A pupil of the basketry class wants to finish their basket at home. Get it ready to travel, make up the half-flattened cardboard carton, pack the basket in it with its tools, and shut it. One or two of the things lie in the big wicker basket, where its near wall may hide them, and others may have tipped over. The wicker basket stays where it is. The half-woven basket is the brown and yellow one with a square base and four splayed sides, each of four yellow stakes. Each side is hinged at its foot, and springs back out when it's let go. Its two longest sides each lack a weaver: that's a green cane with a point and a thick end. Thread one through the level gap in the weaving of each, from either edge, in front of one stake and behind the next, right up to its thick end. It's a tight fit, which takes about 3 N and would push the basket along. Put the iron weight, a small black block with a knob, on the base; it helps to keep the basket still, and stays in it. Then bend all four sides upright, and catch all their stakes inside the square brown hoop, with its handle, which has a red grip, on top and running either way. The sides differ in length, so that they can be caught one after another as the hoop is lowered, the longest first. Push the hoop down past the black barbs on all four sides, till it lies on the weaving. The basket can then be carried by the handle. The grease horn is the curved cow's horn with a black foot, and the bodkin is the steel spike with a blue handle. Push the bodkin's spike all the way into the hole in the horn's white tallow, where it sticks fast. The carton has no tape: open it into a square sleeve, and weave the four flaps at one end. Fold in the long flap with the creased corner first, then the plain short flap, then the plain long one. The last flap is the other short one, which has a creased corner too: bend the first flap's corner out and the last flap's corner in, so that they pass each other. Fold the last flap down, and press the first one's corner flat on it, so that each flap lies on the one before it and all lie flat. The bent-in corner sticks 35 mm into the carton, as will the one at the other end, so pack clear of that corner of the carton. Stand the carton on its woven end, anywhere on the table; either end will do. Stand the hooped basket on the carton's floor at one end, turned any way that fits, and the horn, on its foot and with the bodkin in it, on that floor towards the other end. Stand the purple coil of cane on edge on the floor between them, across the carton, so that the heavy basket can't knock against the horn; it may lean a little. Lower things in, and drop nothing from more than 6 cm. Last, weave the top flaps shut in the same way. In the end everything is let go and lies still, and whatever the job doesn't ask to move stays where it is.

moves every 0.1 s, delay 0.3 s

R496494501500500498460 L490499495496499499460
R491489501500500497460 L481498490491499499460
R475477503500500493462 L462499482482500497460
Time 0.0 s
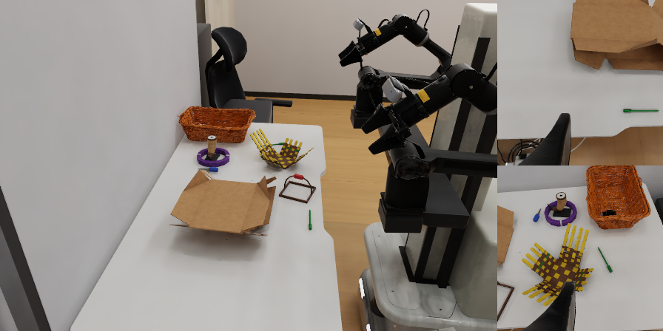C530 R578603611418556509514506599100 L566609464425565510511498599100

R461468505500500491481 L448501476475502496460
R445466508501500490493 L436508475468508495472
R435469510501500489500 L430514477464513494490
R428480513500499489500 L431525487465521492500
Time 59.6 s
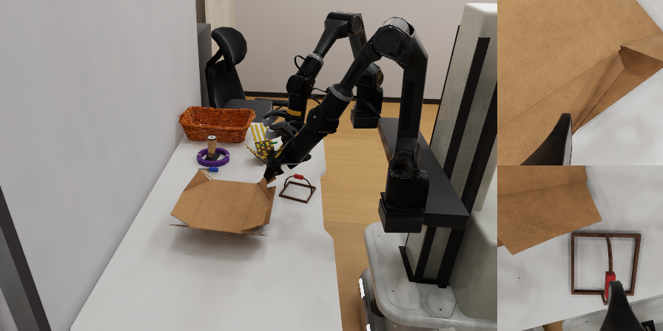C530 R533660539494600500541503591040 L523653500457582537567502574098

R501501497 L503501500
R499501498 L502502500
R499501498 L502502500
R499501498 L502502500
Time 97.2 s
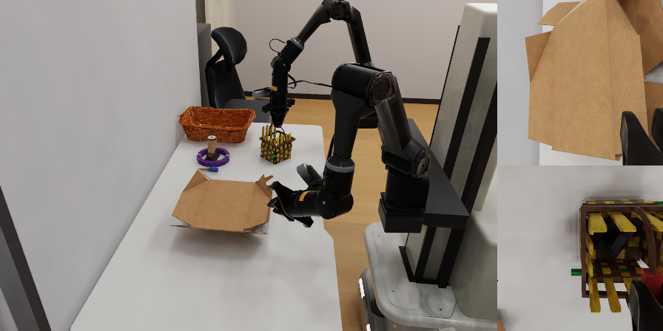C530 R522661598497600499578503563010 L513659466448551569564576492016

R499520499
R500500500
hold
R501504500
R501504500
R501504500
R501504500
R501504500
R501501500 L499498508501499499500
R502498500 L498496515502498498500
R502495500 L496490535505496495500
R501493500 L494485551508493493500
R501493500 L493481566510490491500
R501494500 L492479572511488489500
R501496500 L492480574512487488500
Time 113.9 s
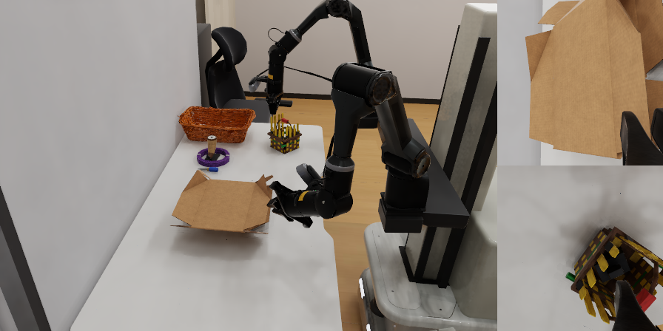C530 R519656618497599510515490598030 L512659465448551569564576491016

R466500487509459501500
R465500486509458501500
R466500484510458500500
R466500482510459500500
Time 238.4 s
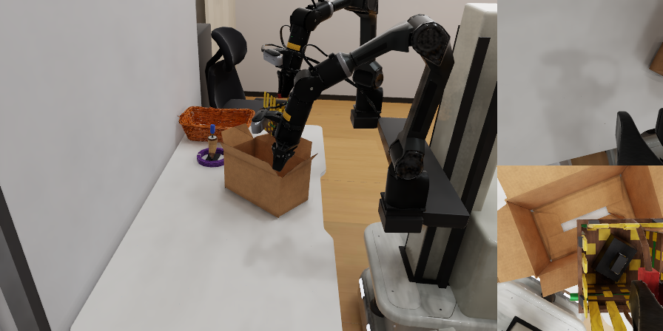C530 R523614544476596485452501588009 L516633475475596510532499595023

R496481461496483505492
R498481476496490505492
R499480486496495504492
R499480492496498504492
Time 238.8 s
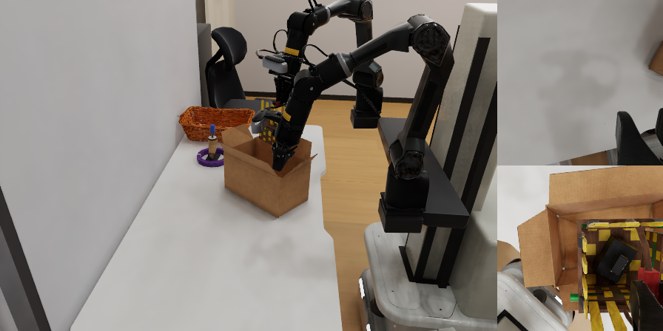C530 R522614530478595480433501575009 L516633475475596510532499595023

R498479493496498504492
R498479494496499505492
R498480494496499505492
R499482494496499504492
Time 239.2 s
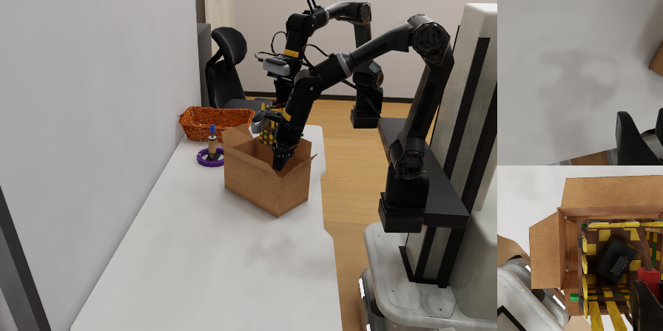C530 R522614529479596479431500572009 L516633475475596510532499595023

R499485496497500503492
R499490498498500502492
R499495499
hold
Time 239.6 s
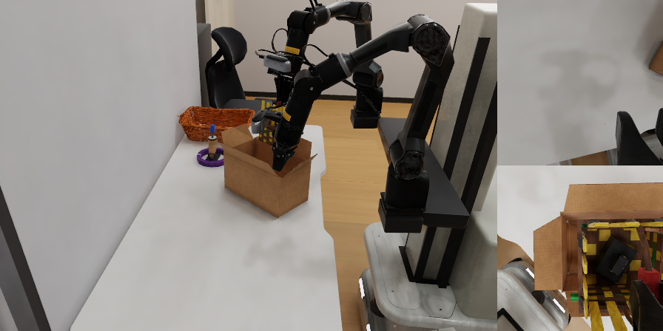C530 R522610527477594477430500571009 L516633475475596510532499595023

hold
hold
hold
hold
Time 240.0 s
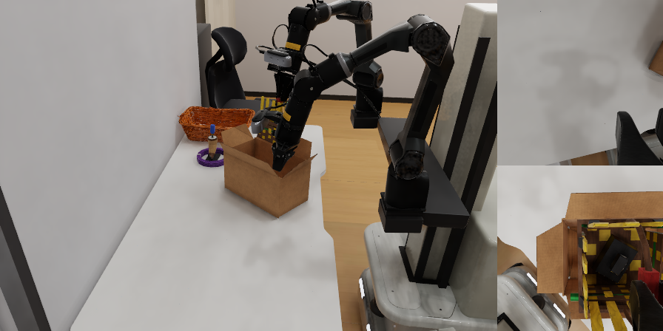C530 R521609527476594476430501571009 L516633475475596510532499595023

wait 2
R500509500501500499492
R499517499503500497492
R498533498505499494492
R498546497508499491492
R498553497508499491492
R497553498506500493492
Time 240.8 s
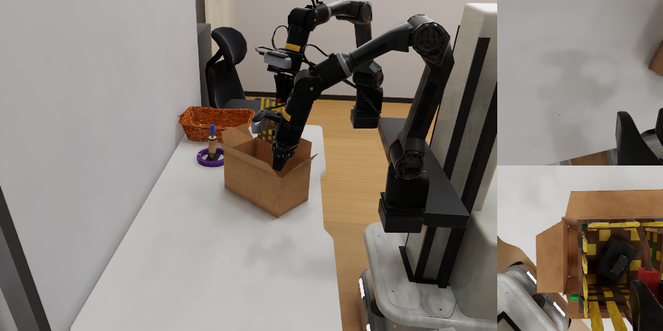C530 R521612526478595478430500571009 L516633475475596510532499595023

R498552499504500495492
R497552499
R498551500
R498550501
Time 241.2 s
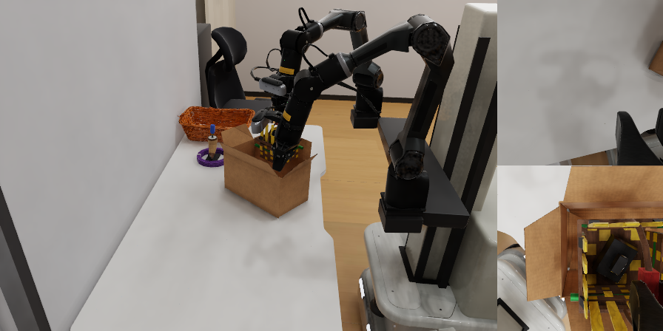C530 R521629525486598485429501571009 L516633475475596510532499595023

R498548502
R498546503
R499541502
R500537502
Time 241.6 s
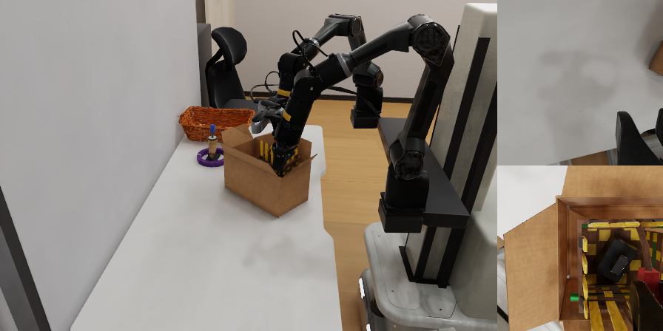C530 R521644524487598486429501570009 L516633475475596510532499595023

R502533501
R503531500
R503527501
R502523502
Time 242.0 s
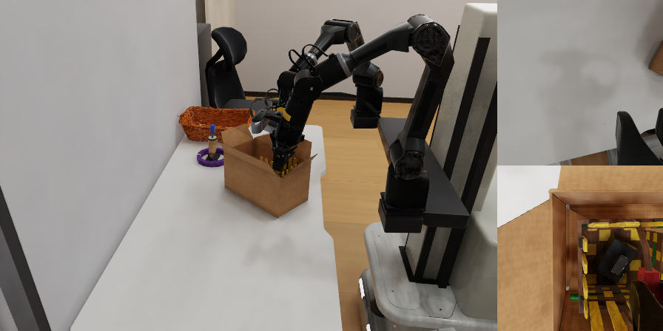C530 R521656524487598485428501570009 L516633475475596510532499595023

R502519502
R502517503
R502513503
R502510504
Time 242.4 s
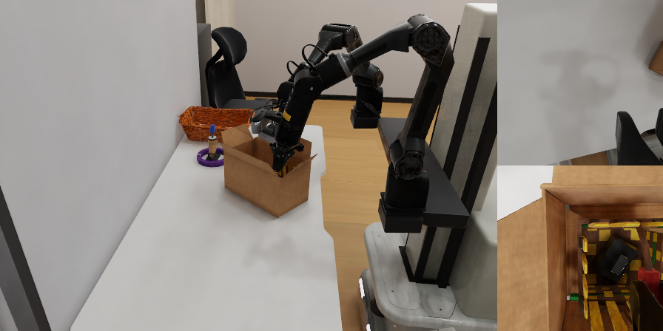C530 R521662523487598485429502571009 L516633475475596510532499595023

R502509504
R503509504
R503509504
R502509504
R503507504
